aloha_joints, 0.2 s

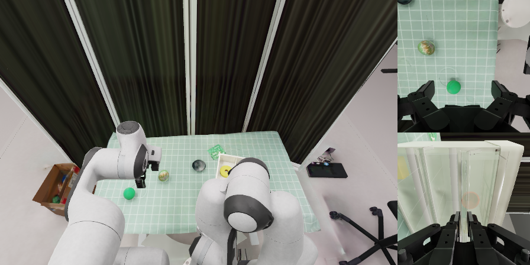R joints 33 26 39 -161 -79 75 49, 276 -133 140, 86 -52 -1, 1 0 100, 10. L joints 1 -41 0 -153 1 113 45, 335 256 318, 2 2 -100, -100 -1 -2, 85. Camera -112 49 1133, 65 -3 -76, -1 -100 2
[0.014, -0.722, -0.005, -2.677, 0.013, 1.981, 0.783, 1.00, 0.578, 0.447, 0.673, -2.813, -1.382, 1.317, 0.860, 0.12]

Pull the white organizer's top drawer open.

[0.014, -0.722, -0.005, -2.677, 0.013, 1.981, 0.783, 1.00, 0.667, 0.499, 0.730, -2.790, -1.235, 1.271, 0.925, 0.00]
